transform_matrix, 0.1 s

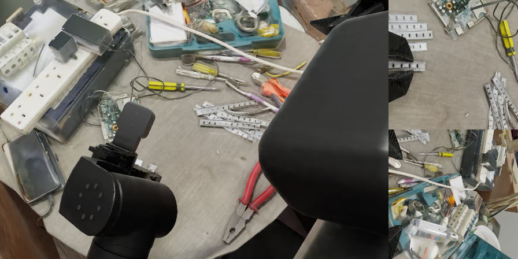R 271 -451 181, 77 29 -57, 37 -93 3, 95. L 352 4 42, 8 -39 -92, -98 -21 0, 15. Camera 114 161 821, 25 -35 -90, -81 -59 0
right matrix: 0.526 0.369 0.766 0.271 0.231 -0.929 0.289 -0.451 0.818 0.025 -0.575 0.181; gripper: 0.095
left matrix: 0.191 -0.978 0.079 0.352 -0.899 -0.206 -0.387 0.004 0.395 0.003 -0.919 0.042; gripper: 0.015

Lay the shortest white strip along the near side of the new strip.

left matrix: 0.237 -0.966 0.098 0.357 -0.887 -0.257 -0.384 0.008 0.396 0.005 -0.918 0.041; gripper: 0.000
